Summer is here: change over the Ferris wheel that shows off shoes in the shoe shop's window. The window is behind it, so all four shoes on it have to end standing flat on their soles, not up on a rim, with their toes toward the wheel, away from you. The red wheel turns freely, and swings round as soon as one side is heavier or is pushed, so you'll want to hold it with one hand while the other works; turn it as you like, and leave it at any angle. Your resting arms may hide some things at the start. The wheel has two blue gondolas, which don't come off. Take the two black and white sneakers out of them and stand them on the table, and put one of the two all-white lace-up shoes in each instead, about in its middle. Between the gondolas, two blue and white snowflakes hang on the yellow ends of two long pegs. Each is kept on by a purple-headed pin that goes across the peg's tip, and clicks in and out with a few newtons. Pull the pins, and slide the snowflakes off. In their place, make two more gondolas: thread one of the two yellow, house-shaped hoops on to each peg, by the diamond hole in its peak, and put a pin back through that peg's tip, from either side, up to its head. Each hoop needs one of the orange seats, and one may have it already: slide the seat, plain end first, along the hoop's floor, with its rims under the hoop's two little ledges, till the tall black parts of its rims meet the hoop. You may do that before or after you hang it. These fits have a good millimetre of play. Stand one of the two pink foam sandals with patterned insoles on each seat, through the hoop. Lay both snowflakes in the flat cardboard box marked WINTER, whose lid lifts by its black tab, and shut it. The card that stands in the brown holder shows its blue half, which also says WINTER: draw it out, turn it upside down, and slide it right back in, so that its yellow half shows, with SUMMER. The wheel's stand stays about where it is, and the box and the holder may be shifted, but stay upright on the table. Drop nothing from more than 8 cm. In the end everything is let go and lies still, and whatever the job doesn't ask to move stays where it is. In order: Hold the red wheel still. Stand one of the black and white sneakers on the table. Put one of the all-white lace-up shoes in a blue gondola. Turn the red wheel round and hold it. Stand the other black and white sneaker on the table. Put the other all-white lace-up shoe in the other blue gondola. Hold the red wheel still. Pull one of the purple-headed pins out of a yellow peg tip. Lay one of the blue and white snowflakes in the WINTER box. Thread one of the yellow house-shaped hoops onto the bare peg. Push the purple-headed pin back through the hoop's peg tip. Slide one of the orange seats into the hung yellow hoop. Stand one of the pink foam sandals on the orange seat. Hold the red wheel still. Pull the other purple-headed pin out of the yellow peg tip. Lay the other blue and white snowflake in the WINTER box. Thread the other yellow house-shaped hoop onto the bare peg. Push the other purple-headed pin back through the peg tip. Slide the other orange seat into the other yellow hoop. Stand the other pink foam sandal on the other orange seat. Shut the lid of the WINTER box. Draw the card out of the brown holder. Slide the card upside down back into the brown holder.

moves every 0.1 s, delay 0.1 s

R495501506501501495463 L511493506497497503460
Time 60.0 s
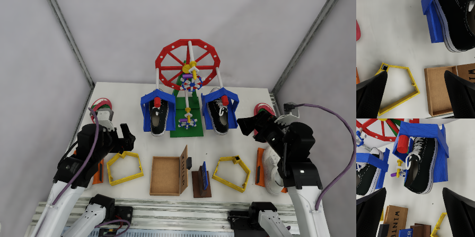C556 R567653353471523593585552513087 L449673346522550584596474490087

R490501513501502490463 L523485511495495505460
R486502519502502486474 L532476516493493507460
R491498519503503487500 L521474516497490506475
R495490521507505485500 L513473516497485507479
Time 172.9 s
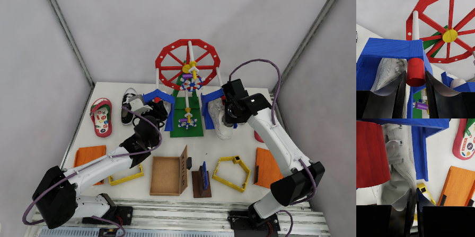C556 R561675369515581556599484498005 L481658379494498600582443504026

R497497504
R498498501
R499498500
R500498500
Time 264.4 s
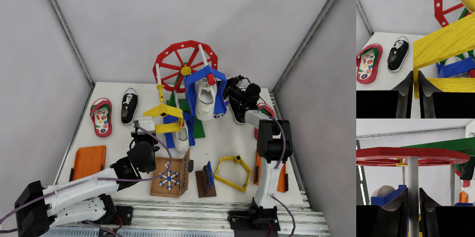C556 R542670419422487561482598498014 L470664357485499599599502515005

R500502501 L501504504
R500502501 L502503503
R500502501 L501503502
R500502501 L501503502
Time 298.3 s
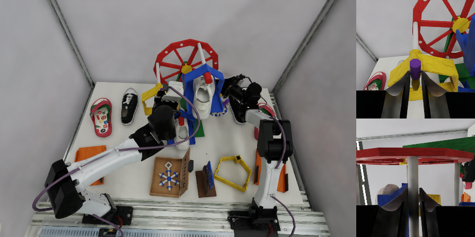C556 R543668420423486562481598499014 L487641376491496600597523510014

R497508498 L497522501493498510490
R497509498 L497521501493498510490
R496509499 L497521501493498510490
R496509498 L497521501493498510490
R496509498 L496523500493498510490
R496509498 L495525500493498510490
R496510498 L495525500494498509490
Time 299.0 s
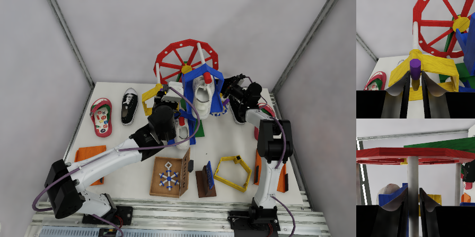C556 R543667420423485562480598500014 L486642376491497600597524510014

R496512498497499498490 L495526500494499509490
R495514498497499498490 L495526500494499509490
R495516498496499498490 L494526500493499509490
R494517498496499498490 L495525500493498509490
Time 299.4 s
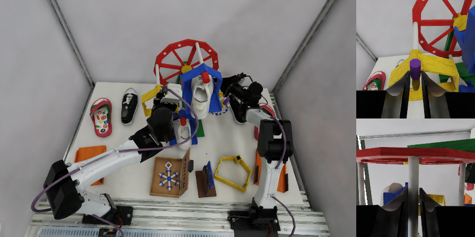C556 R544666420423484562480598501014 L486644376492496600597523509014

R494518498496499498490 L495524500493498510490
R494518498495499498490 L495524500493497510490
R494519498495499497490 L495523500493497510490
R494519498495499497490 L496523500493497510490
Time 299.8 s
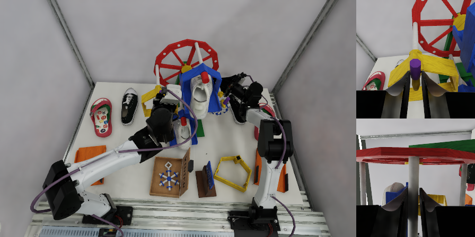C556 R544666420424483562480598502014 L486644376492496600597523509014

R494519498495499497490 L495522500493497510490
R494519498495499497490 L496523500493497510490
R494519498495499497490 L496522500493497510490
R494519498495499497490 L495525500493497510490
R494519498495499497490 L494527500493497510490
R494519498495499497490 L493529500493497510490
R494520498495499497490 L493531500492497510490
R493521498495499497490 L493532500492497511490
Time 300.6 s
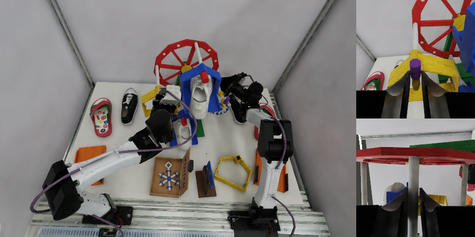C556 R544665420424483563479598502014 L485645376492495600597521509014

R493521498495499497490 L492533500491497511490
R493522498495498497490 L492533500491497512490
R493523498495498497490 L492532500491497512490
R493523498495498497490 L493532500491496513490
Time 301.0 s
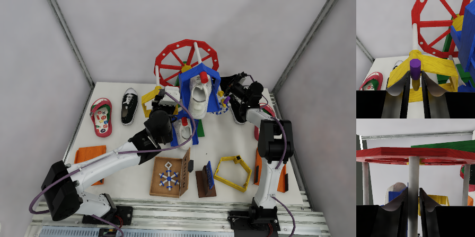C556 R544664420424482563479598502014 L485645376493494600598520508014

R493524498495498497490 L493531500490496513490
R493524498495498497490 L493531500490496513490
R493524498495498497490 L493531500490496513490
R493524498495498496490 L493531500490496513490
R493524498495498497490 L493531500490496513490
R493524498495498497490 L493531501488495513490
R493524498495498496490 L493531501486494512490
R493524498495498496490 L492532502484494511490
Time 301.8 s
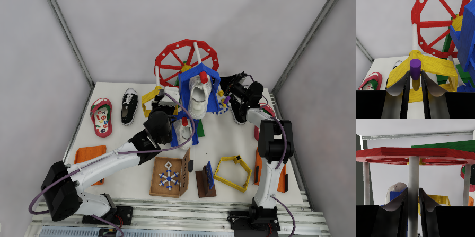C556 R544664420424482563479598502014 L485645376493494600598520508014

R493524498495498496490 L492532502483493511490
R493525498495498496490 L493527502484493509490
R492525498495498496490 L493527502485493509490
R493525498495498496490 L493527502487493509490
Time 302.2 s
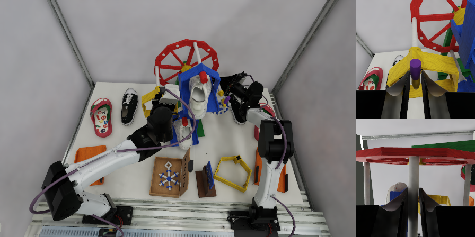C556 R544664420424482563479598502014 L485647376491502600597521508014

R493525498495498496490 L493527501489494510490
R493525498495498496490 L493527501490495510490
R492525498495498496490 L493527501490495511490
R493525498495498496490 L493527501490496511490
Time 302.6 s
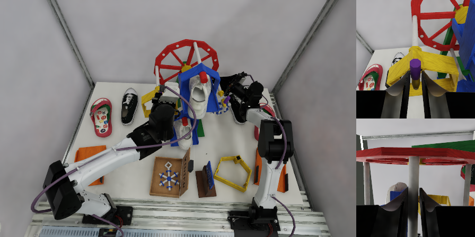C556 R544664420424482563479598502014 L485647376490504599598520509014

R493525498495498496490 L493527501490496511490
R493525498495498496490 L494527501490496511490
R493525498495498496490 L493527501490496512490
R492525498495498496490 L495520501493497509522
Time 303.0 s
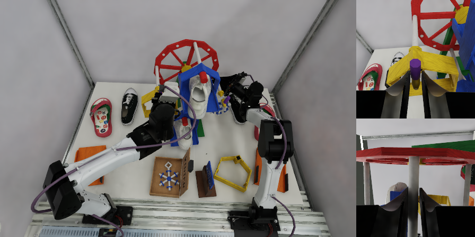C556 R544664420424482563479598502014 L485647376490504599598519509014

R492525498495498496490 L497513500495498506522
R493525498495498496490 L498507498498499503520
R493524498495498496490 L505488498504501495500
R493523498496499497490 L508481485506502492500
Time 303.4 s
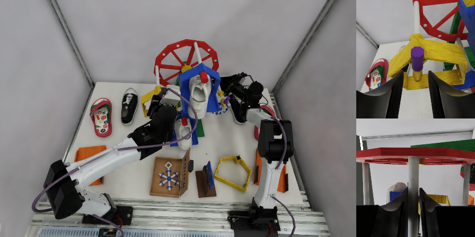C556 R544665420424484562479598500014 L483653376487510599595528510035

R494520499497499497490 L510478471506502491500
R494518499498499497490 L503482462505503490500
R494517499498499497490 L494485460503503488500
R494517499498499497490 L477496470498502486500
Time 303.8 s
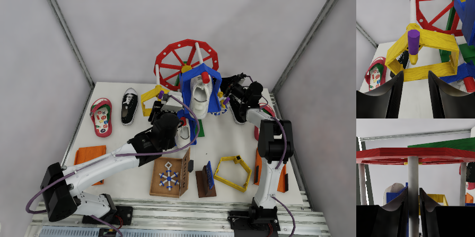C556 R544666420423485562479598499014 L484652366490508599596526507035

R494517499498499497490 L469504479495502484500
R494517499498499497490 L467513484492503484500
R494516499 L480512491494504487500
R495516499 L483515492493506487500
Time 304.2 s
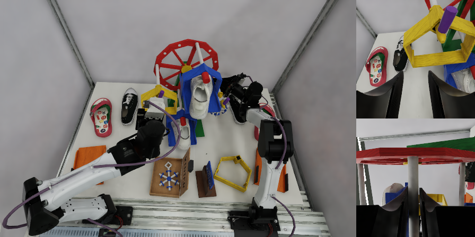C556 R544666420423485562480598499014 L471654360489515598598516509035

R495515499 L484517491492508486500
R495515499 L477521490490508485500
R495515499 L485510491493508486500
R495515499 L488510491493509485500
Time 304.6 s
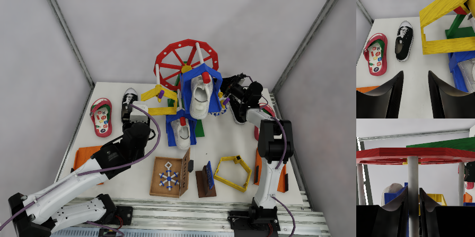C556 R544667420423486562480598498014 L460661357491524597599509507035

R495515499 L489514491492510486500
R495514499 L480520490490509485500
R495514499 L489511491494509487500
R495514499 L493509490495510487500
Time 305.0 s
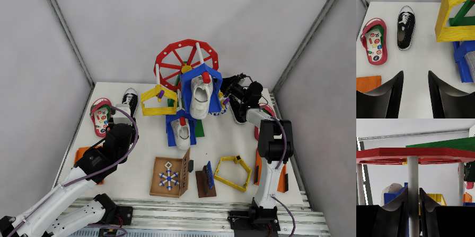C556 R544667420423486562480598498014 L449668354494534594600500507035

R495514499 L494511489494511487500
R495514499 L485516488492510487500
R495514499 L491507491495509489500
R495514499 L496506489496511490500
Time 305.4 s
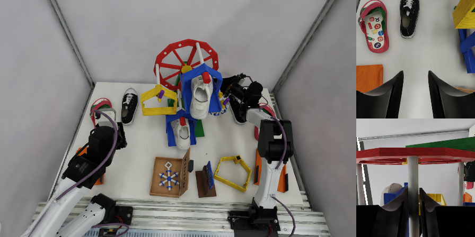C556 R544667420423486562480598498014 L439674350495542590599491509035

R495514499 L497507489496513492500
R495514499 L486512487494511493500
R495514499 L493506491497510495500
R495514499 L497505489498512496500
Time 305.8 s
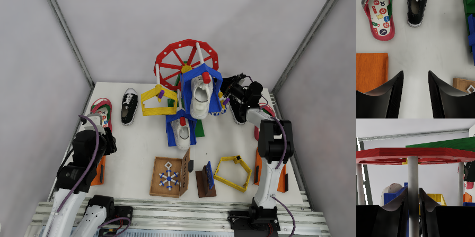C556 R544667420423486562480598498014 L431680345496550587598486512035

R495514499 L498505488498513497500
R495514499 L485508485498510498500
R495514499 L492502491500509499500
R495514499 L495504491500512500500
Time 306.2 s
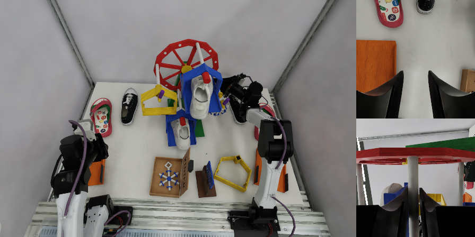C556 R544667420423486562480598498014 L423686339496556582598485515035

R495514499 L495504490500513501500
R495514499 L483507486499509501500
R495514499 L490503492501510501500
R495514499 L492504493500512502500
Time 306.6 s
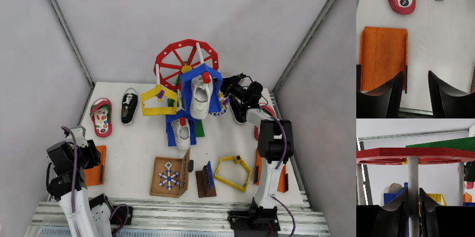C556 R544667420423486562480598498014 L416691333494562578597486518035

R495514499 L490506493500513502500
R495514499 L480510489499510502500
R495514499 L486505495501509502500
R495514499 L488505496501511503500
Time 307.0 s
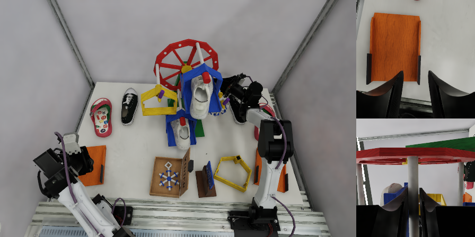C556 R544667420423486562480598498014 L408697327494568573597488519035

R495514499 L486505496502512504500
R495514499 L476508491501508504500
R495514499 L481505496502508503500
R495514499 L482505497502509503500
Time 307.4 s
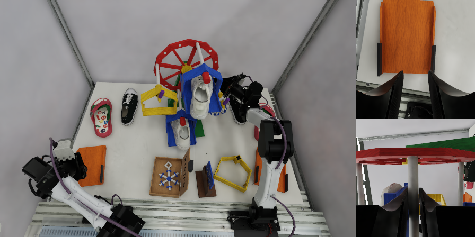C556 R544667420423486562480598498014 L402703322494573568598490519035

R495514499 L479505497502509505500
R495514499 L473506494502506505500
R495514499 L477503497503506505500
R495514499 L479501500503506505500
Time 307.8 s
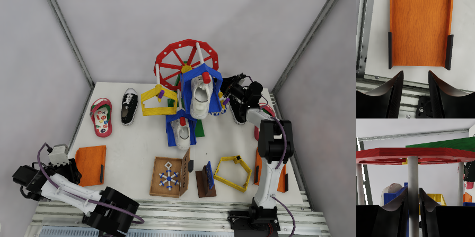C556 R544667420423486562480598498014 L396708317496577563598491518035

R495514499 L479499502504506506500
R495514499 L478498502504505507500
R495514499 L478498503504504507500
R495514499 L478496504504504507500
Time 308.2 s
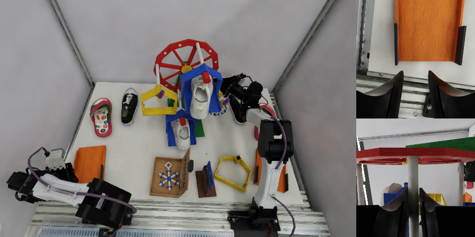C556 R544667420423486562480598498014 L393712314497579561598491516035

R495514499 L479494505504503507500
R495514499 L480495504504502506500
R495514499 L480494504504502507500
R495514499 L480493504504502507500
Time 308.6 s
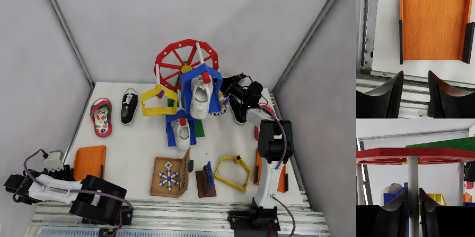C556 R544667420423486562480598498014 L390713313497580561598492516035

R495514499 L480494504504502507500
R495514499 L482493505504502506500
R495514499 L484491507504502506500
R495514499 L486490508504502506500
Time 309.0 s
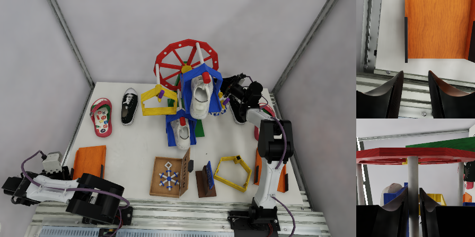C556 R544667420423486562480598498014 L389715312497580560598492516035

R495514499 L486489508505502506500
R495514499 L487489509505502506500
R495514499 L487489509505502506500
R495514499 L488489508505502505500
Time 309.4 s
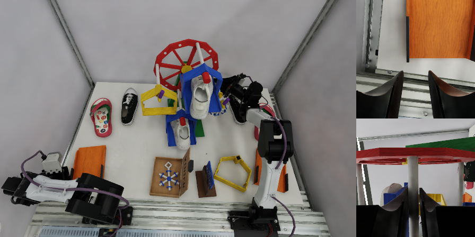C556 R544667420423486562480598498014 L388715312495580560599494516035

R495514499 L490490508505502504500
R495514499 L493491507505502503500
R495514499 L497494506504501501500
R495514499 L500497503
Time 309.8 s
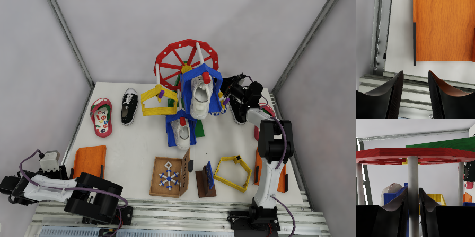C556 R544667420423486562480598498014 L385712314493578562599497514035

R495514499 L501498501
R495514499
R495514499
R495514499
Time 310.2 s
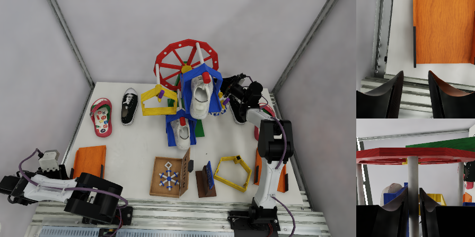C556 R544667420423486562480598498014 L385712314493577564599497514035

R495514499
R495514499
R495514499
R495514499
R495514499
R495514499
R495514499
R495514499
R495514499
